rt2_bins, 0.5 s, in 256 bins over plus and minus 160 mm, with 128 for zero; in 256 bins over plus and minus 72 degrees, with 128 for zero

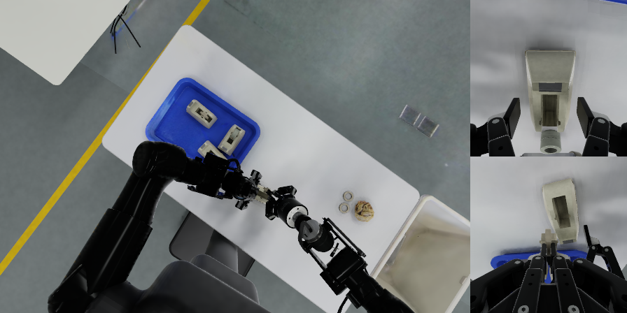R 293 -7 128, 6 44 -89, -99 12 0, 8. L 265 35 55, 4 -35 -94, 99 14 -1, 65. Camera 306 148 1003, 3 2 -100, 56 -83 0

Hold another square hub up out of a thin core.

0 138 126 137 130 128 111 255 133 129 144 117 123 135 169
